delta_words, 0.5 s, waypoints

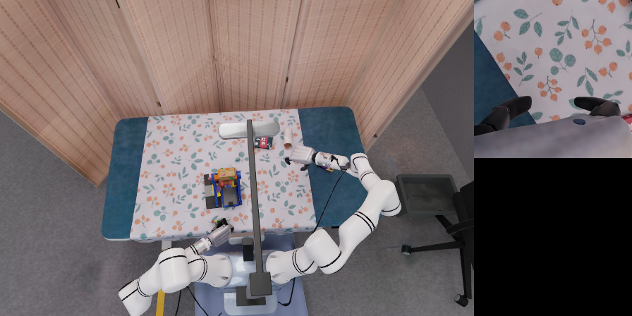R 253 1176 568, -11 98 -16, -88 -2 47, 51, tips -10 90 129, -21 131 150, -26 82 95, -39 82 75, -56 86 66. L -96 1331 329, -1 87 49, 98 -9 19, 32, tips 16 93 117, 38 127 140, 39 81 90, 54 82 79, 65 87 60. Camera 1359, -2 89 46, 100 2 0

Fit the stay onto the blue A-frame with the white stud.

R right 0 close 1t500500500i500501500 L right 3 down 17 away 14 tipaway 0 close 32t498503494i500491498r500500500
